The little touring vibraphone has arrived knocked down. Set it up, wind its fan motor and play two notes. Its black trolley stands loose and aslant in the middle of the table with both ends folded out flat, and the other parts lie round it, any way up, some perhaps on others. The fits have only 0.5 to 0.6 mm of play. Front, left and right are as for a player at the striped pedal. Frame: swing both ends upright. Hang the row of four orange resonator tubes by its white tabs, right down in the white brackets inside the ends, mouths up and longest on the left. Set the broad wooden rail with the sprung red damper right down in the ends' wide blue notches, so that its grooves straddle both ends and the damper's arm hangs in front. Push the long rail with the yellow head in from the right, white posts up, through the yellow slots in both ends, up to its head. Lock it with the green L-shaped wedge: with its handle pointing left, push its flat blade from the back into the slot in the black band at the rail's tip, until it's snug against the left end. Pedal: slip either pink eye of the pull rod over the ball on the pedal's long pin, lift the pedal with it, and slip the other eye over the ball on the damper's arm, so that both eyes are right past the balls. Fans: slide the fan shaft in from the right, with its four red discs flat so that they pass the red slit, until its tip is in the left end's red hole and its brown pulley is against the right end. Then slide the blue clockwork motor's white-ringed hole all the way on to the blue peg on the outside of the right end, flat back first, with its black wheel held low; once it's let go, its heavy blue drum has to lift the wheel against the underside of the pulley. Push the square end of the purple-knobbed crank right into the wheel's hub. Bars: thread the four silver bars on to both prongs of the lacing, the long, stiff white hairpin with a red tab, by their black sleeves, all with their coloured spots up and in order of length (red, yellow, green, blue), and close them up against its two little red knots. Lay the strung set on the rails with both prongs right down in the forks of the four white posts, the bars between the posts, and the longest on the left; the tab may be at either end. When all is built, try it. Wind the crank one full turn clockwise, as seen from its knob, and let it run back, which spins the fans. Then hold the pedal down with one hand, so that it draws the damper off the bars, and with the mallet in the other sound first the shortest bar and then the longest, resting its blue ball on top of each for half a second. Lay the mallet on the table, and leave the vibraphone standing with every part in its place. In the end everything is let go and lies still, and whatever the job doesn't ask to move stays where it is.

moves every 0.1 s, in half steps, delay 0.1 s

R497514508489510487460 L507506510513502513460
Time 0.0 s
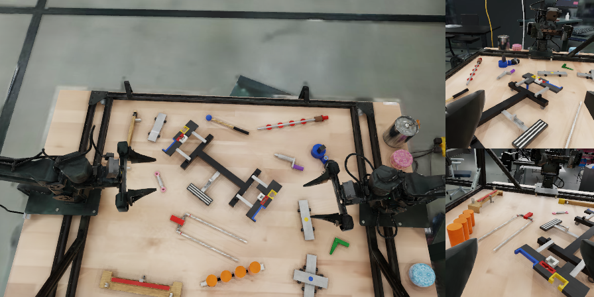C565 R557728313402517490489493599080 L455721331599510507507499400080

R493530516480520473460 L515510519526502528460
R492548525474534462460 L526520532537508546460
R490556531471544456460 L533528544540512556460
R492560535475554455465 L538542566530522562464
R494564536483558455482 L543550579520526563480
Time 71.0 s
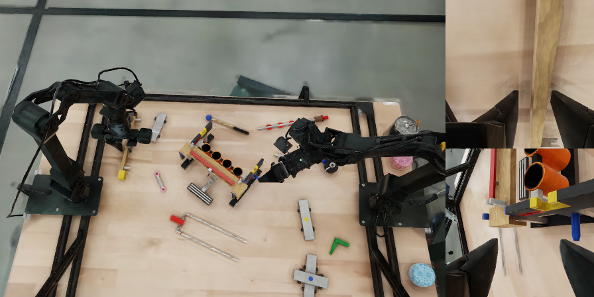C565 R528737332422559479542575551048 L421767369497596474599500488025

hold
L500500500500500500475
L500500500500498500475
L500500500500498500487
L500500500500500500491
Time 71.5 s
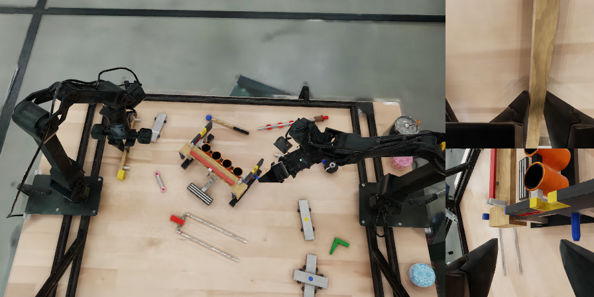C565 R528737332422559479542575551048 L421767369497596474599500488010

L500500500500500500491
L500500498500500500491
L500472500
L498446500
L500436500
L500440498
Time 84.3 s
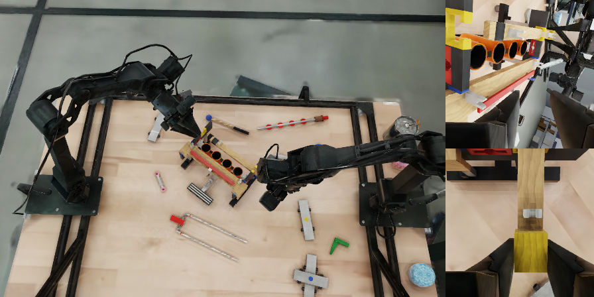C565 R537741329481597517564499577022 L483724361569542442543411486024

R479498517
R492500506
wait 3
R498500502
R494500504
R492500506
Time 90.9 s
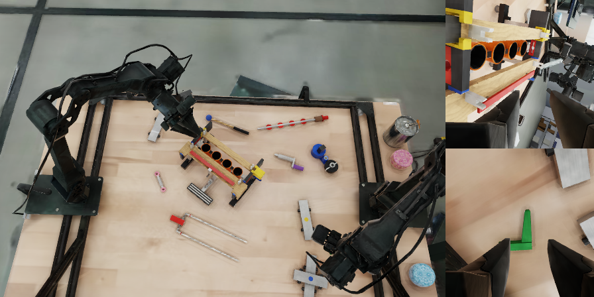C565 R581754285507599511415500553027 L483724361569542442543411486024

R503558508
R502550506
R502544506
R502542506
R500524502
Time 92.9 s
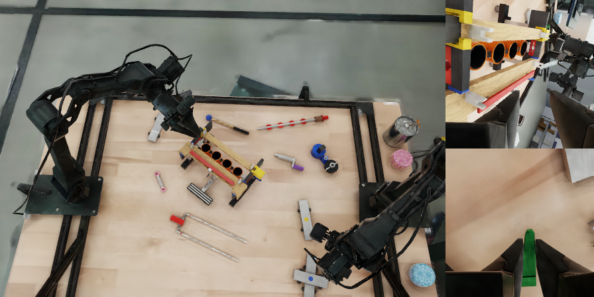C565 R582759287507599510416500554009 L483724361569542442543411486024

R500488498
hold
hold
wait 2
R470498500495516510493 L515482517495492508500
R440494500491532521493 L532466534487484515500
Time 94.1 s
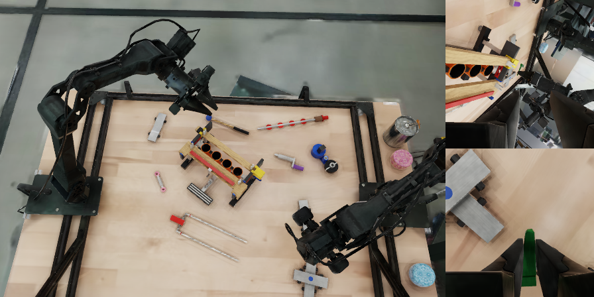C565 R557752290480598499450491586009 L496709373574545451559421516024

R391456555480562537493 L526456526481480511500
R400452564482558537493 L513478513490490507500
R404450572482556537493 L504494504
R415446580482556537493
R421442587482554539493
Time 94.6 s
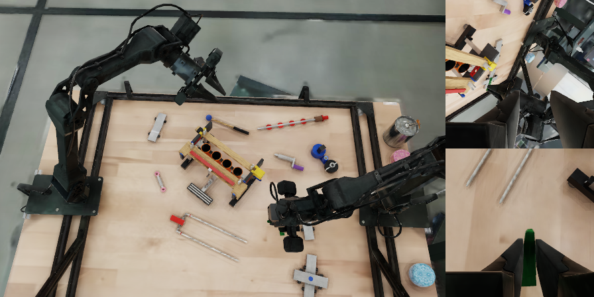C565 R531741305450586503502498600009 L500702378576546455562428531024

R432440592482552539493
R438436596484550539493
R448432601484550539493
R456436601486548539493
R453446607491546547493
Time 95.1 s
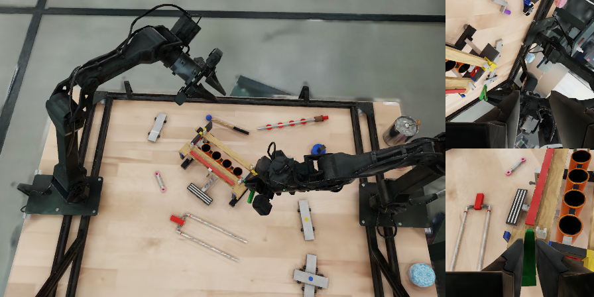C565 R516728326430569519540516590009 L500702378576546455562428531024

R449456611497546554493
R463462615502546558493
R479460616502546560493
R503458612502546560493
R519456607502544562493
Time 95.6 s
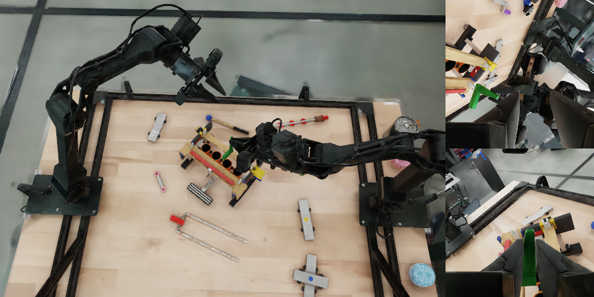C565 R506716356419530551559545567009 L500702378576546455562428531024

R538460598502542560493
R550462589502538556493
R550470565501528544493
R545478547502522536493
R523490523501512518493
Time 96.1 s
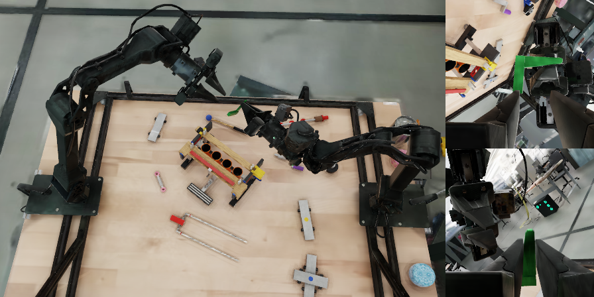C565 R515706378435494576551570550009 L500702378576546455562428531024

R509498509500504506493
hold
hold
hold
hold
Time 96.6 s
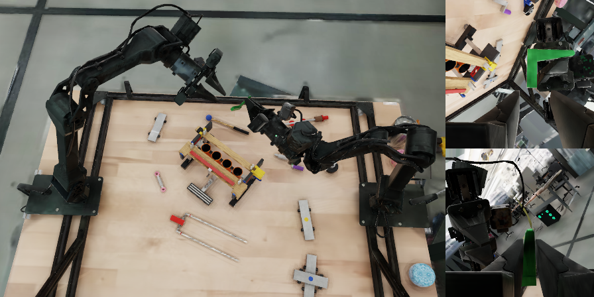C565 R517705379438490578549573549009 L500702378576546455562428531024

L519510491
L539520482502502498500
L541524479
L535522484
L531518486
L531518484
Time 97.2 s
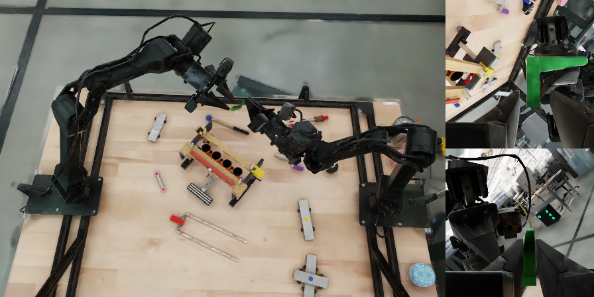C565 R517705380438490578549573549009 L508707374576546454562427529024

L517512491
L506504498
hold
hold
hold
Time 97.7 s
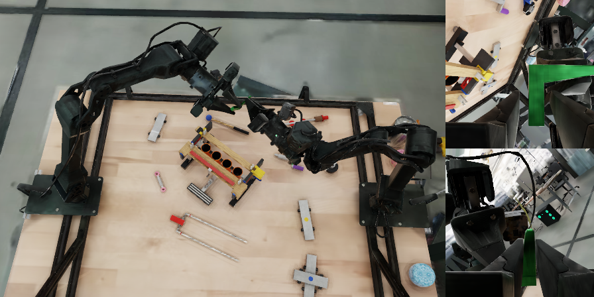C565 R517705380438490578549573549009 L511709372576546454562427529024

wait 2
L500498500502500500477
L500498498500500500477
L500500500500500500488
L500500500500500500491
L500498500502500500491
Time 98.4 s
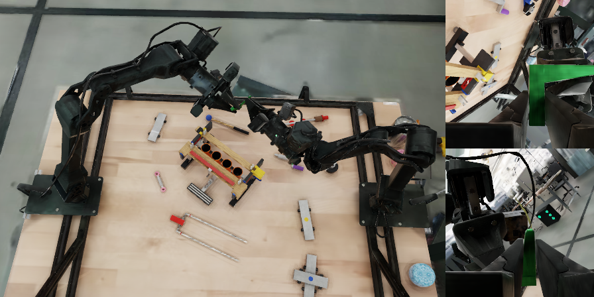C565 R517705380438490578549573548009 L511709372576547455562427529011

L500498500500500500491
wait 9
R500500500500500500514
R500500500500500500513
R500500500500500500511
hold
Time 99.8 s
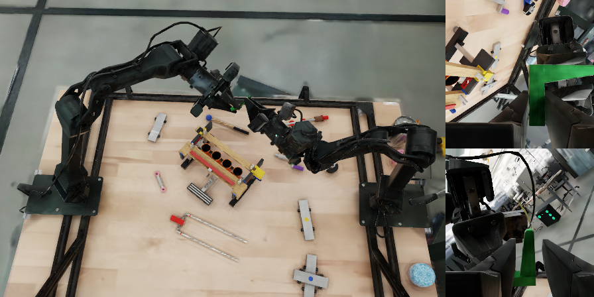C565 R517705380438490578549573549020 L511709372576547454562427529011

hold
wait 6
R519504477 L499512508518508497491
R539508451 L497518518536516492491
R503524454499500480500 L494528524553526487491
R460534472499498460500 L492534531561532484491
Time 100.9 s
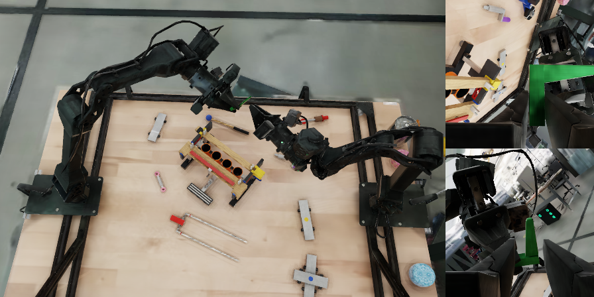C565 R520706374438490577549572549021 L511711374574551456561421512011

R417544493500496438500 L488536531563536486491
R398554506501494428500 L486536529563538488491
R404550508501490424500 L484536527561542488491
R418550503499488424500 L484534527561544488491
R440550498499486422500 L480534527558546490491
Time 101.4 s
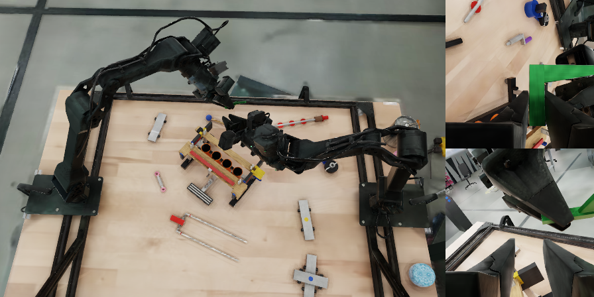C565 R501719373438527574577535553021 L507720381567563462543424451011

R454544495499486424500 L480534525558550492491
R473536492497484428500 L477532523554552493491
R487528489496484432500 L477532521552554493491
R499518490497486446500 L475532520550556495491
R505512490497490460500 L473532520550558495491
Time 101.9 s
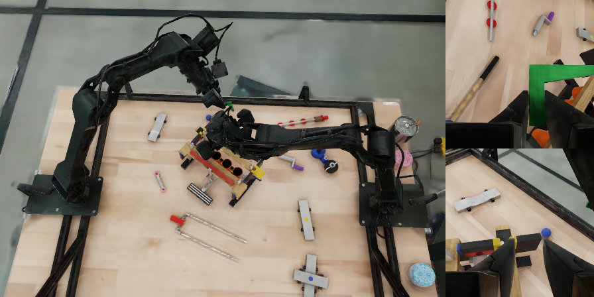C565 R493728371457562565576487563021 L502728387557575466505455411011

R506508496499496478500 L471530520546560495491
R502502498499498492500 L471528520542562495491
L471526516538560496491
L473524514536560496491
L476526508526548498491
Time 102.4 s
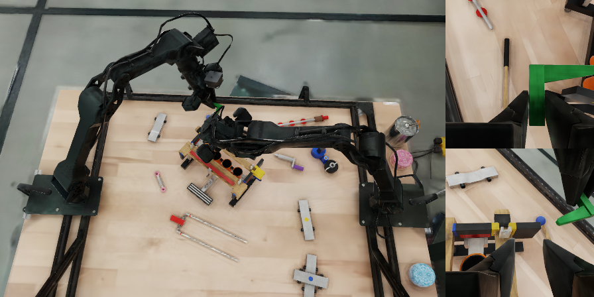C565 R494730370464569563572477566021 L495734391545583467458487410011

L480526501518536499491
L487530489510518499491
L493536480504506500491
L495524488
L498508496
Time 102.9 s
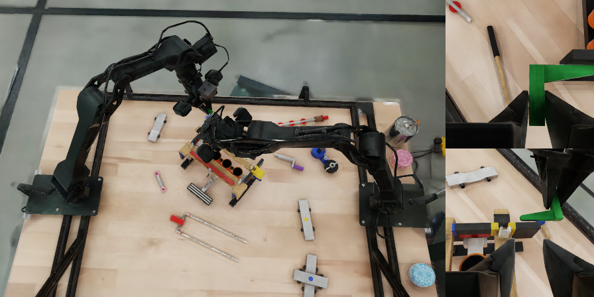C565 R494730370464569563572477566021 L491742390538587468436500423011

hold
hold
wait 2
L500502498500500502491
L498502496502500506491
L500500498
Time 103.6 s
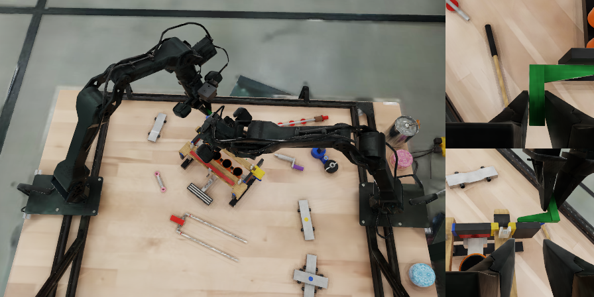C565 R494730370464569563572477566021 L490742390537587469436500423011

hold
hold
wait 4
L498502498
L496502498
L496502496
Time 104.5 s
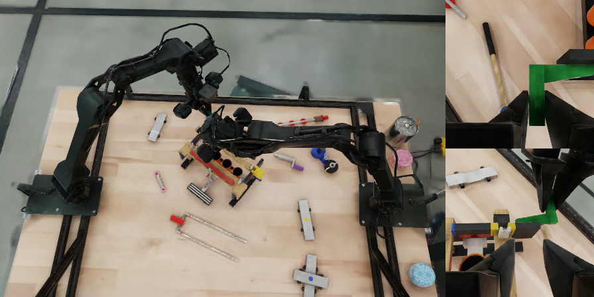C565 R494730370464569563572477566021 L490742389536588469436499424011

L494500494
L492500493
L496500494
L496500492
L494498494
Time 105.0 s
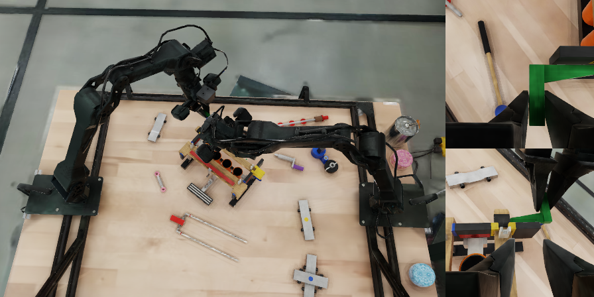C565 R494730370464569563572477566021 L489743388536588469436499423011

L494500492
L494500492
L496498496
hold
hold
